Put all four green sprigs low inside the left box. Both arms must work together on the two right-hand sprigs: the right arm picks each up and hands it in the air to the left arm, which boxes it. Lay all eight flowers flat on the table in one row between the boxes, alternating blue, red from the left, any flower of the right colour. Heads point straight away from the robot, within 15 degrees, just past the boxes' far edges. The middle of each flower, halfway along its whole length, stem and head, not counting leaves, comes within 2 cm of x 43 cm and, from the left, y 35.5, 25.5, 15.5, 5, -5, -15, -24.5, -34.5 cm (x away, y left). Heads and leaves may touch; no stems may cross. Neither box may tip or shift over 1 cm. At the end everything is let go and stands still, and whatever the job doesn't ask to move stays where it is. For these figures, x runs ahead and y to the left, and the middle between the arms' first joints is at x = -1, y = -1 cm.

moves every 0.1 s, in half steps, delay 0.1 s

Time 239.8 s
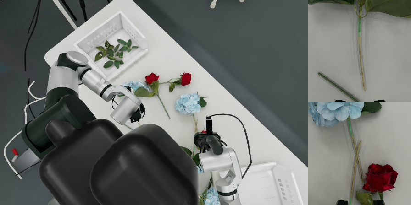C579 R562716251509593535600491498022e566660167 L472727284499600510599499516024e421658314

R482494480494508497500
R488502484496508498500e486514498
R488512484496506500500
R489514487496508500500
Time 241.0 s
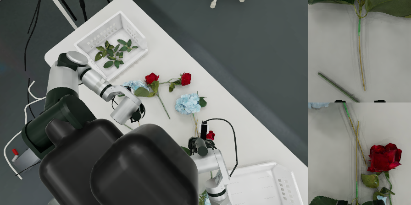C579 R557719244517595526598487486022e562664166 L472727284499600510599499516024e421658314

R495506495
R497506494498502500500
R495508495
R495508495498502500500
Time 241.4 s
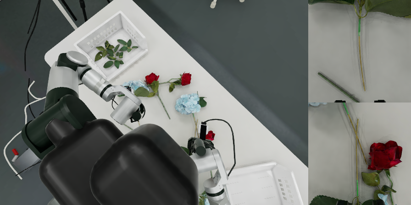C579 R556720243518595525598486485022e561665166 L472727284499600510599499516024e421658314

R497508494
R497508494498504500500
R497508494
R495508493498502500500e506494503
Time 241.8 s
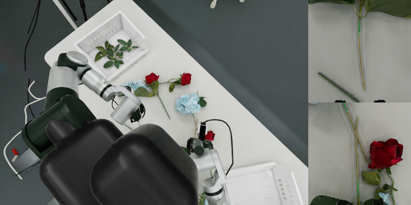C579 R556721243518595524597485483022e561665167 L472727284499600510599499516024e421658314

R497508494e508494503
R498504496498502498500
R498504498
hold
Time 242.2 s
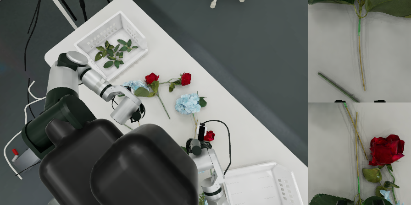C579 R555723241520595522597484482022e561665167 L472727284499600510599499516024e421658314

hold
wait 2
R502512502
R502524504
R501528506
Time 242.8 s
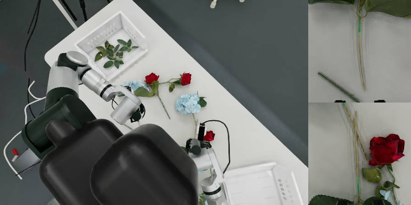C579 R556724242520595522597484481022e561666167 L472727284499600510599499516024e421658314

R502528504
R502528502
R502530502
R502532504
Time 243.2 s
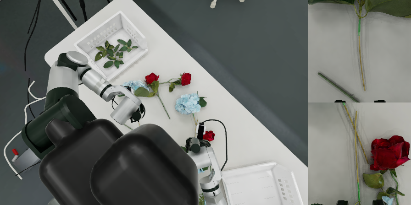C579 R557730242520595522597484481022e560667167 L472727284499600510599499516024e421658314

R502530504
R502530502
R502530502
R502530504
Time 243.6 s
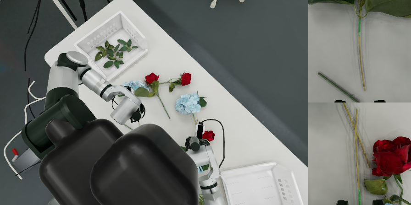C579 R558736243520595522597484481022e558668168 L472727284499600510599499516024e421658314

R500520502
R502520502
R502526504
R502530504500500502500
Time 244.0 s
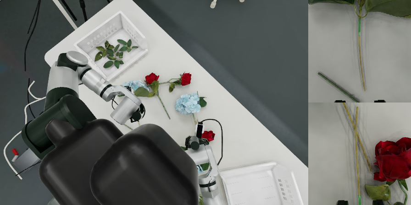C579 R558740244520595522597484481022e557669169 L472727284499600510599499516024e421658314

R502528504
R504528504
R501528506
R503528506
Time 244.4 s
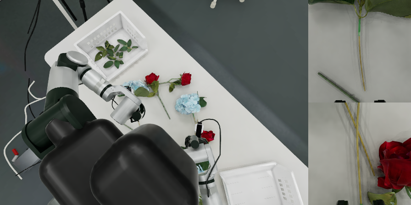C579 R559746244519596521597485481022e556671170 L472727284499600510599499516024e421658314

R501518506
R503518506
R503524508
R503528506
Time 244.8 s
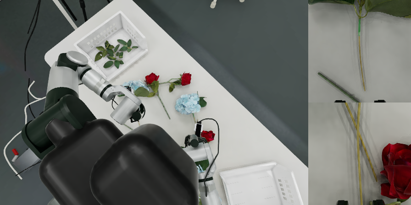C579 R559751245519596522597485481022e554672172 L472727284499600510599499516024e421658314

R503528506
R505526509
R505526509
R505524509e484512512
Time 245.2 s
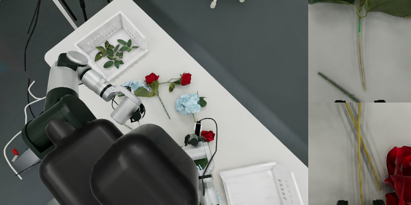C579 R560757246519596521597485481022e553674174 L472727284499600510599499516024e421658314

R505526507e484512512
R505528507
R505522505
R503508506
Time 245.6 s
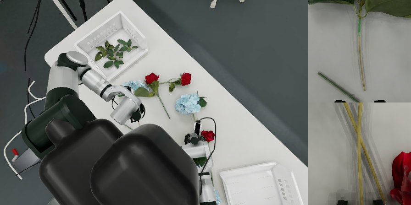C579 R561762247519596521597485481022e550675176 L472727284499600510599499516024e421658314

R502500504
R500500502500500500479
R500500502500500500479
R500500504500500500491
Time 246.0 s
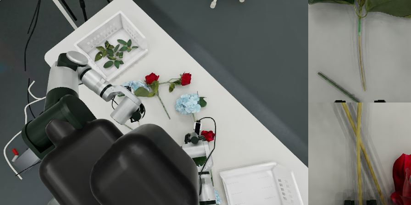C579 R561763247519596521597485481006e550676177 L472727284499600510599499516024e421658314

hold
hold
hold
R500480500
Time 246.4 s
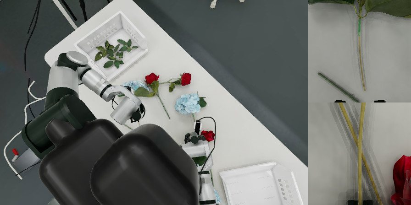C579 R561763248519596521597485481003e550676177 L472727284499600510599499516024e421658314

R500462500
R502446498
R502440498
R502448498
